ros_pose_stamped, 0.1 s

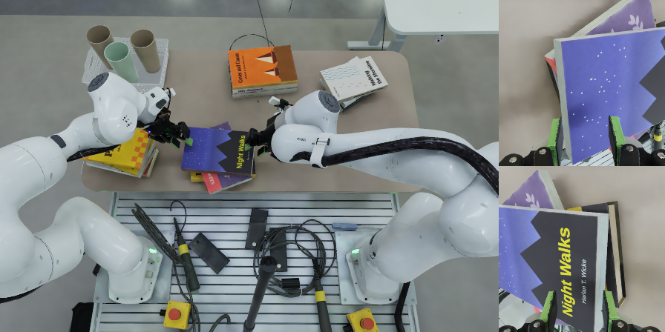R 302 3 111, 5 54 -84, -8 -84 -54, 46. L 323 230 114, -5 -48 -88, -8 -87 48, 46. Camera -215 16 1171, 40 0 -92, 0 -100 0
right_pose: {position: {x: 0.3019, y: 0.0025, z: 0.1114}, orientation: {x: -0.959, y: 0.047, z: -0.012, w: 0.281}}
right_gripper: {position: 0.0460}
left_pose: {position: {x: 0.3232, y: 0.2295, z: 0.1138}, orientation: {x: 0.967, y: -0.045, z: -0.012, w: 0.249}}
left_gripper: {position: 0.0458}

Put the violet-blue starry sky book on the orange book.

right_pose: {position: {x: 0.3033, y: 0.0048, z: 0.0998}, orientation: {x: -0.958, y: 0.049, z: -0.012, w: 0.283}}
left_pose: {position: {x: 0.3239, y: 0.2284, z: 0.1013}, orientation: {x: 0.967, y: -0.046, z: -0.011, w: 0.250}}
